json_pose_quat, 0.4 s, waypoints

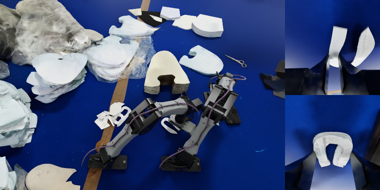R 318 -411 21, -1 0 -100, 1 -100 0, 64. L 237 -161 17, -1 2 -100, -77 64 3, 17. Camera -186 -4 969, 54 2 -84, 3 -100 -1
{"right": {"position": [0.318, -0.411, 0.021], "rotation": [0.001, -1.000, -0.005, 0.005], "gripper": 0.064}, "left": {"position": [0.237, -0.161, 0.017], "rotation": [0.001, 0.422, -0.907, -0.014], "gripper": 0.017}}

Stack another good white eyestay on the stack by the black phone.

{"right": {"rotation": [0.001, -1.000, -0.004, 0.005], "gripper": 0.045}, "left": {"position": [0.238, -0.163, 0.017], "rotation": [0.000, 0.422, -0.906, -0.011], "gripper": 0.000}}
